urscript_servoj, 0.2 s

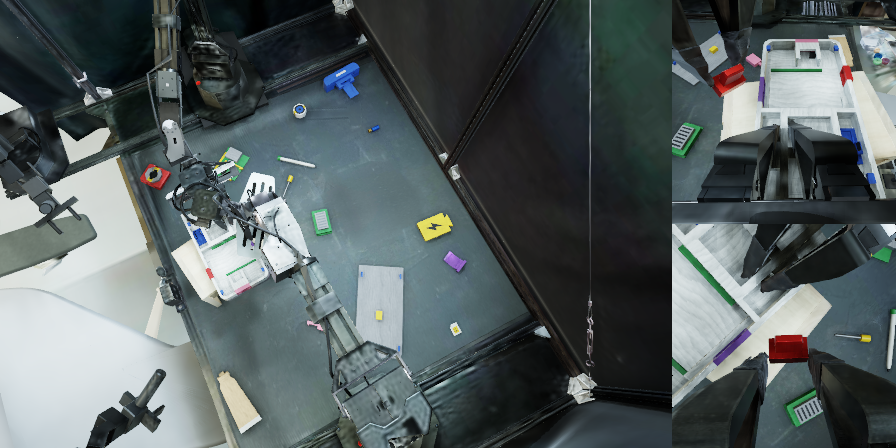R joints 4 9 -5 12 61 -55, -73 23 212, -21 40 -89, 58 79 22, 23. L joints -29 -7 38 72 27 -91, -123 54 161, 5 -82 -58, -100 -6 0, 7. Camera -40 -298 1037, 13 27 -95, 90 -44 0
servoj([0.0645, 0.1508, -0.0905, 0.2037, 1.0630, -0.9595]) # right
rq_move(156) # right
servoj([-0.5106, -0.1182, 0.6676, 1.2637, 0.4792, -1.5892]) # left
rq_move(225) # left

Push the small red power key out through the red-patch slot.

servoj([0.1418, 0.1517, -0.2019, 0.1144, 1.2216, -0.9910]) # right
rq_move(255) # right
rq_move(255) # left
